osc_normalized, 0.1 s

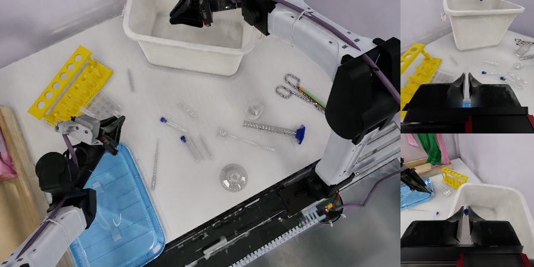R 519 -155 219, 44 88 -17, 89 -45 -2, 11. L 398 81 110, 60 -79 -12, -79 -61 4, 10. Camera 141 -27 741, 19 -9 -98, -47 -88 -1

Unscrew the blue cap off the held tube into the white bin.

[-0.006, 0.002, -0.005, -0.002, 0.004, 0.002, 1.00, 0.047, 0.030, 0.004, 0.002, 0.004, 0.103, 1.00]
